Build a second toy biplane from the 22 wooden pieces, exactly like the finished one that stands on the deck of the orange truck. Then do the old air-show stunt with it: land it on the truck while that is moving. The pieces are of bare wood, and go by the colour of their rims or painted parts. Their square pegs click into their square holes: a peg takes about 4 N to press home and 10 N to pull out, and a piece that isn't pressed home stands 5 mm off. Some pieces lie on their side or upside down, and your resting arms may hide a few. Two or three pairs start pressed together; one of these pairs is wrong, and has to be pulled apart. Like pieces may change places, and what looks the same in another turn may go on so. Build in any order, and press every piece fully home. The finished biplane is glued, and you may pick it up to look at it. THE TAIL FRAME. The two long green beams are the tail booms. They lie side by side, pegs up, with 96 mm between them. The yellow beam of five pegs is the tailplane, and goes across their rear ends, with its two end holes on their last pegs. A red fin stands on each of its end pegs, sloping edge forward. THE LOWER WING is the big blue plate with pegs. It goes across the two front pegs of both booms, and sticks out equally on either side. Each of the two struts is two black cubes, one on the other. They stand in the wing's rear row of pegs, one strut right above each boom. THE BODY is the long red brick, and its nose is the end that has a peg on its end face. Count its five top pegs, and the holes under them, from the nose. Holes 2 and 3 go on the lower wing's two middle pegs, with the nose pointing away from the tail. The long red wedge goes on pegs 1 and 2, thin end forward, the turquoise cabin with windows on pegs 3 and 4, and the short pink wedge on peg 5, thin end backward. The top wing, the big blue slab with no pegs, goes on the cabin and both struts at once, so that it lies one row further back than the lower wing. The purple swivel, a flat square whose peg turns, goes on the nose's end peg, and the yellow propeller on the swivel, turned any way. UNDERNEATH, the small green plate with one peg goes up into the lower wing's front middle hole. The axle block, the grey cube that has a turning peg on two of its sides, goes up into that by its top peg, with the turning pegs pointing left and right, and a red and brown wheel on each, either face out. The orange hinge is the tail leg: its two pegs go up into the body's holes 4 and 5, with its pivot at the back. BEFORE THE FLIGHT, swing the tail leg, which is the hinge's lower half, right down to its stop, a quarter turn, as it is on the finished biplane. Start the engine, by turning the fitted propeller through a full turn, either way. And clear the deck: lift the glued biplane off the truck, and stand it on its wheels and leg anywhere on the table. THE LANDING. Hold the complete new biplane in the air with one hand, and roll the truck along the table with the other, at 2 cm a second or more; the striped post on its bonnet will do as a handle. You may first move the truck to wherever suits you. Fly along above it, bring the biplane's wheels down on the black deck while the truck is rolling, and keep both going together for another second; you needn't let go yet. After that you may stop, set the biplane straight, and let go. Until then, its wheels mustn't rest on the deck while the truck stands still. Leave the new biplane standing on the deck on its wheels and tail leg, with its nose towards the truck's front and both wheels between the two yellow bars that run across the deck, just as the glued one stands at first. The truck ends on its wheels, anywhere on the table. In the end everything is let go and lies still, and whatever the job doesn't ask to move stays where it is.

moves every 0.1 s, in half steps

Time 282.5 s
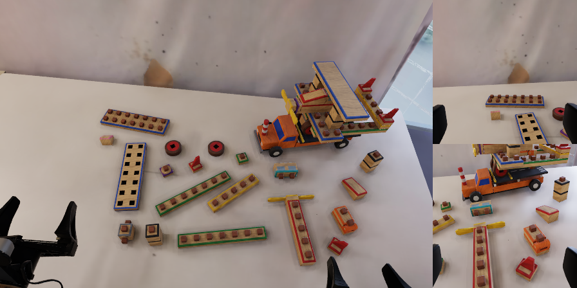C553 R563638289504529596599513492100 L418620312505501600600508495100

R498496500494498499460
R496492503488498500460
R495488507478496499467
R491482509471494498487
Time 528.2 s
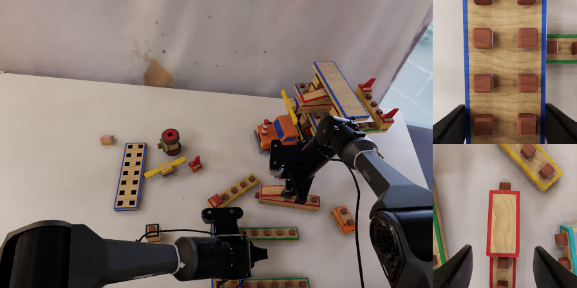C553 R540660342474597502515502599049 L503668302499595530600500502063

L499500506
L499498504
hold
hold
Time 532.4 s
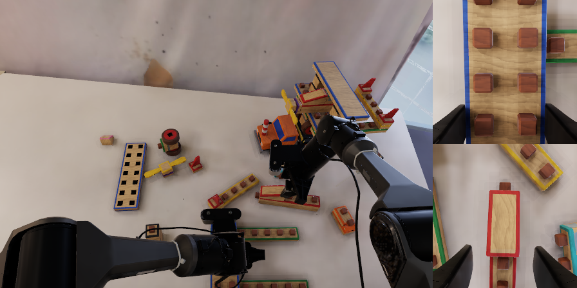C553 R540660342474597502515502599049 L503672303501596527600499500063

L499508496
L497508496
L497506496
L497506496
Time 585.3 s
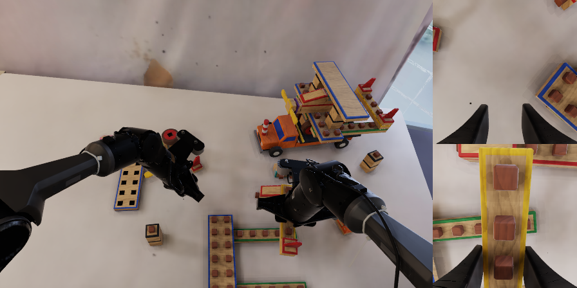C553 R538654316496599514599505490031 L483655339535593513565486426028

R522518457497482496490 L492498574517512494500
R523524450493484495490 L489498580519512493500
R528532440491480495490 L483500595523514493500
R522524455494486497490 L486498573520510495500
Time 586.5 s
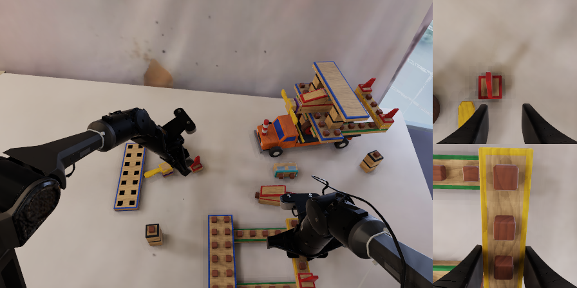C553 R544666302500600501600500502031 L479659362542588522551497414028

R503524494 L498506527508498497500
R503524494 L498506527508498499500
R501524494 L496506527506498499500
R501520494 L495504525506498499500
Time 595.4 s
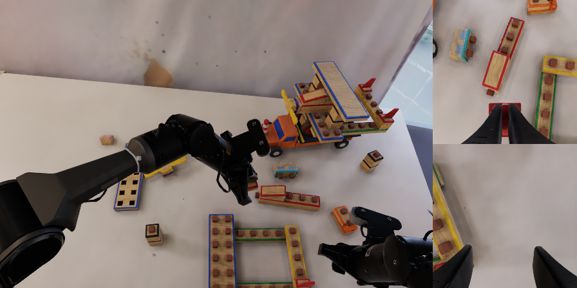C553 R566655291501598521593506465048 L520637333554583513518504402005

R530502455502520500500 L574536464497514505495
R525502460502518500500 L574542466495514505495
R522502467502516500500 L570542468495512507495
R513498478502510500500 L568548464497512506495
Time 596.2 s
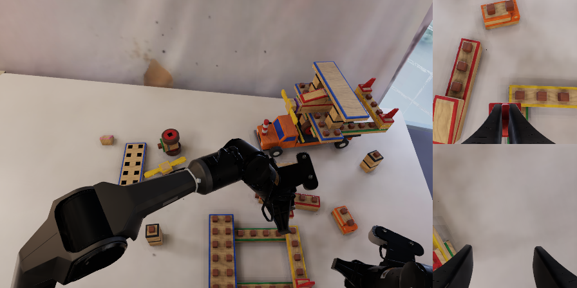C553 R570657284504598522588507454048 L540649322551586503505501400005

R500492500 L535538477499506504495
R500494500 L530534480
R500494502 L520526485
R501494504 L513524490
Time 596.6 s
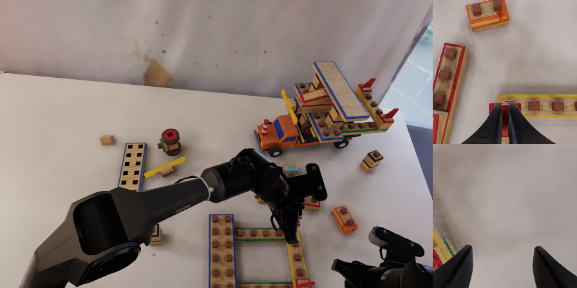C553 R570657283504598521588506454048 L544653319550587502503501400005

R501496504 L512524496
R501498504 L510524499500502500495
L510528499
L512528498
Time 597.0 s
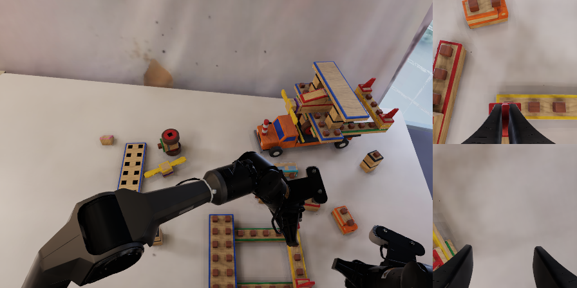C553 R570656283504598522588507454048 L544656318549587501503500400005

L512526496
L511524494
L509518495
L507516495
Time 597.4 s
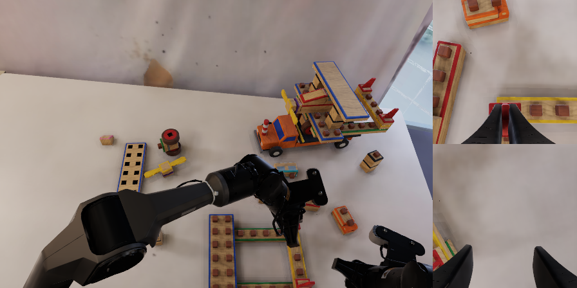C553 R570656283504598522589507454048 L545657318549587502502501400005

L505514495
L505514495
L503512495
L504508497
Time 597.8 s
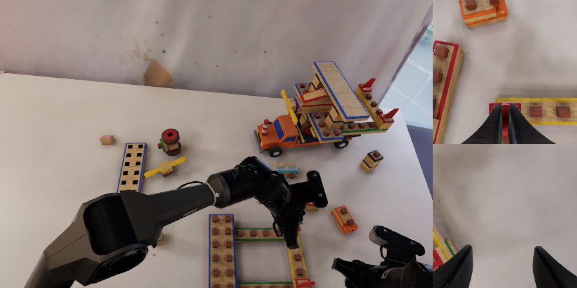C553 R570656283504598522589507454048 L546659318549587501502501400005

hold
hold
hold
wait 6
L504498497500502498495
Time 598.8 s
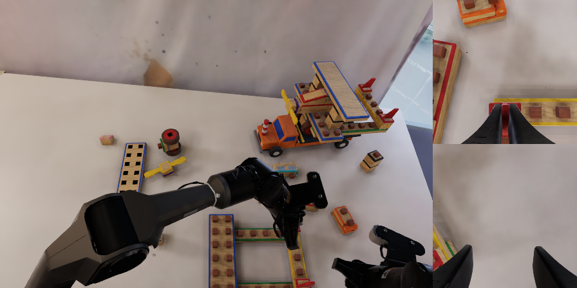C553 R570656284504597522589507454048 L546659318549587501502500400005

L507500495
L507500495
L504502497
L502504498
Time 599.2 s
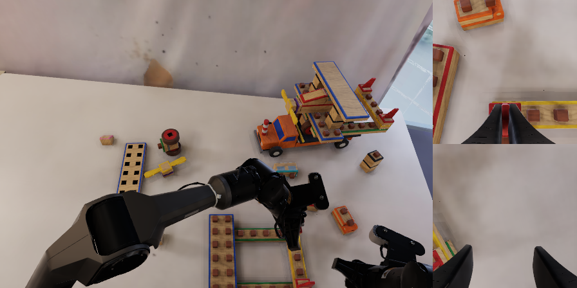C553 R570656284504597522589507454048 L547659317550587501501500400005

L500506500
L500508500
L500510498
L498510498
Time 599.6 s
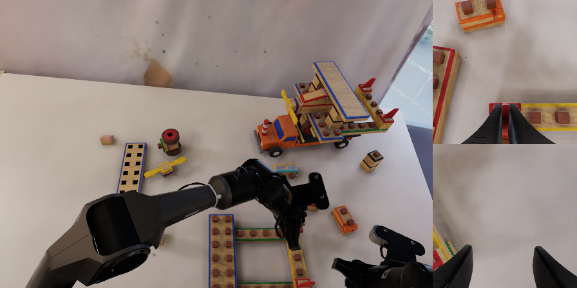C553 R570656284504597522589507454048 L547659317551586501501501400005

L498512498
L497514496
L495516497
L495514497
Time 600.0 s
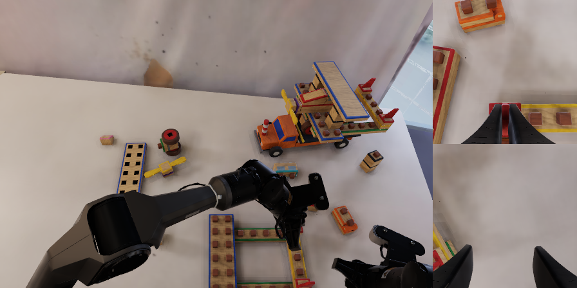C553 R570656284504597522589507454048 L547660317551586501501501400005

L495512497
L495508497
L495508497
L495508497
L498506498
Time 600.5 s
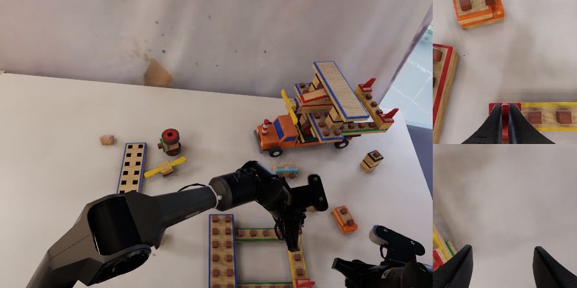C553 R570656284504597522589507454048 L547661317550586501501500400005

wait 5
L500504500
L500508500
L494534497499502504495
L487560494495502511495
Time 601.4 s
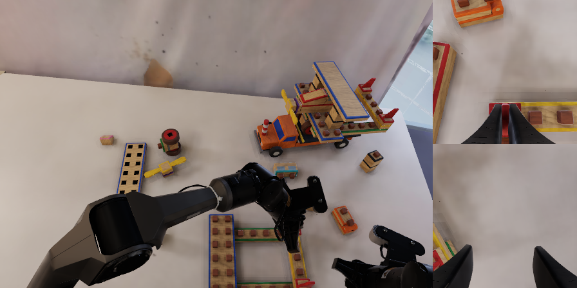C553 R570656284504597522589507454048 L547663317550587500500500400005

L478580489491502519495
L468604486486502530495
L468596484486502530495
L463602481492502527495
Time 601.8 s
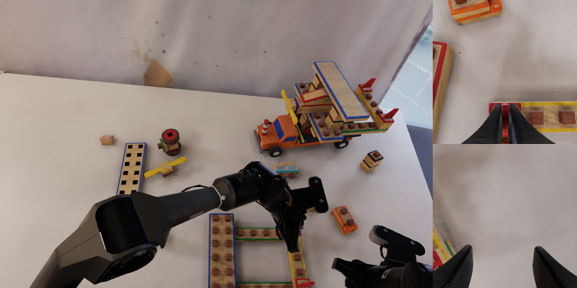C553 R570656284504597522589507454048 L547664317548588499499499400005

L456610476497502525495
L455608478494500517495
L457602480491500511495
L459602483484502516495
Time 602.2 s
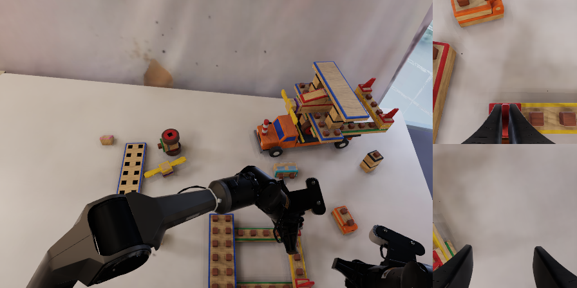C553 R570656284504597522589507454048 L547664317552586501501501400005

L462600485479502523495
L461602483484502528495
L463604481490502532495
L478562489496500519495
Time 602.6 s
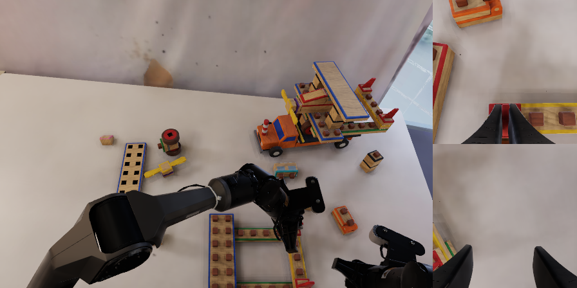C553 R570656284504597522589507454048 L547664317551586499500499400005

L495518497501498508495
L498504498501498504495
L500492500500500502495
L498496500
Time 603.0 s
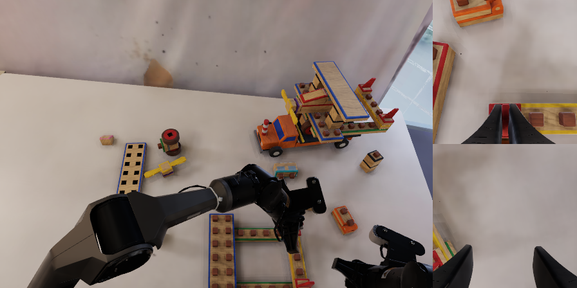C553 R570656284504597522589507454048 L547664317551586500501500400005

L498498498
hold
hold
R500500500500500500505 L498500500500500500540
R500500500500500500505 L498500500500500500540
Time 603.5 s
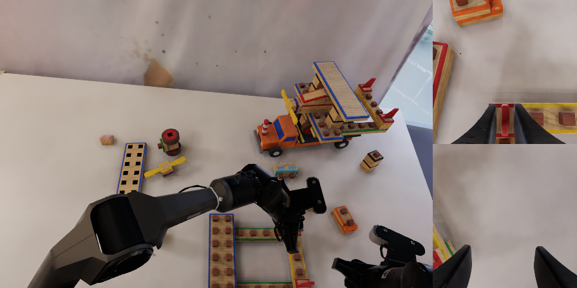C553 R570656284504597522589507454050 L547664317550586500500500400015

L488484502500500500538
L476468503500500502518
R497496508499506504500 L451458513503500504505
R494494517497512508500 L433452525503498504500
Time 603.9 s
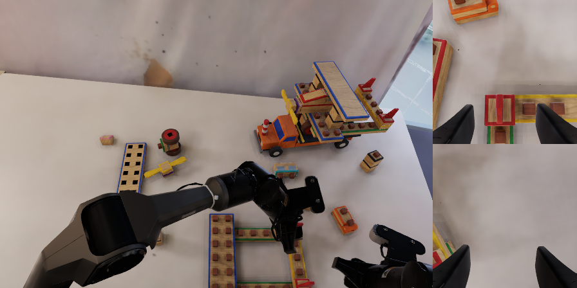C553 R570656284504597523589507454053 L545661316550587499500499400053

R494492517499512508500 L441462528
R490494517496518513500 L434472535505498505500
R487494520494522515500 L426480534505498507500
R487494524492524517500 L420482533505498507500
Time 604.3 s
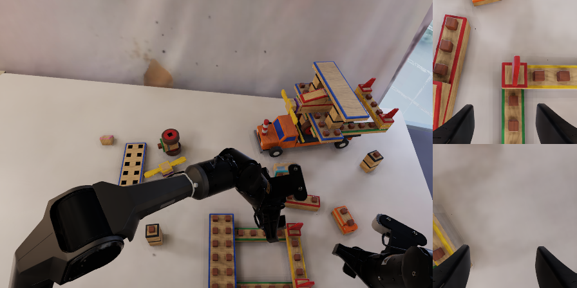C553 R570654288502597523585510448053 L535656320547588501501500400053

R486494528493528519500 L412482534505496507500
R484494532491528521500 L410482533503496508500
R484494532491530521500 L411484528503498510500
R485494534491530521500 L408486525503498510500
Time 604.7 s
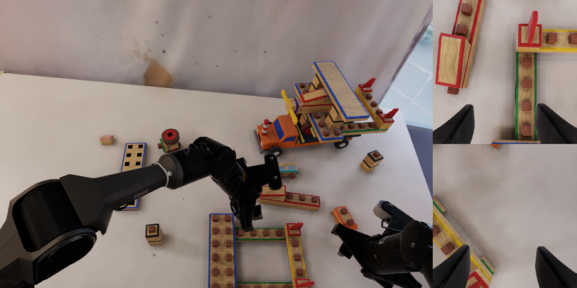C553 R568653295495598519575516436053 L520653325543590503503501400053

R485496534491532521500 L406490521503498510500
R485498534489532522500 L405492517503498508500
R485500536489532522500 L405494513503498508500
R485500536489530522500 L404494509501498510500
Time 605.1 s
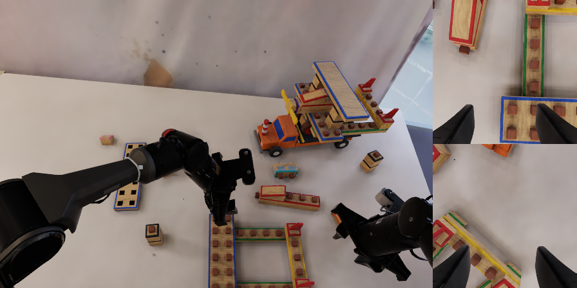C553 R567652302488598517562521425053 L506651327539592504504503400053

R485500536489530520500 L408494507501496510500
R483502537487530520500 L405498501501496510500
R483502537487530522500 L405500497501498508500
R483504537487530522500 L406502493499498508500
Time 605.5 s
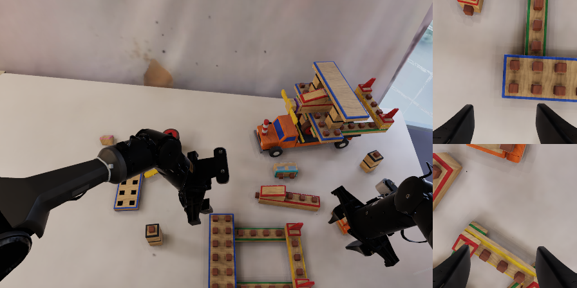C553 R565653310481597514548522415053 L491650327535594505506503400053

R483504537487530522500 L406502489499498508500
R483506539487530520500 L407504482499498508500
R483506537487530520500 L408506480499498508500
R483508539485530520500 L410508474497498508500
